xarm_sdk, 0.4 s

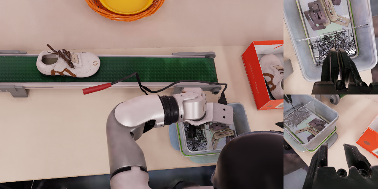R 228 -284 105, 57 58 -58, 71 -71 -2, 26. L 243 -72 80, -6 -37 -93, -98 17 0, 1. Camera -3 195 852, 40 -13 -91, -4 -99 12
right.set_servo_cartesian([228.2, -284.3, 104.5, -178.4, -54.4, 43.8])
right.set_gripper_position(269)
left.set_servo_cartesian([242.5, -72.4, 80.4, -180.0, -22.1, -100.1])
left.set_gripper_position(12)

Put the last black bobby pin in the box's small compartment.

right.set_servo_cartesian([228.3, -284.3, 104.4, -178.5, -54.4, 43.8])
right.set_gripper_position(268)
left.set_servo_cartesian([244.8, -70.2, 55.5, -180.6, -19.8, -103.9])
left.set_gripper_position(124)
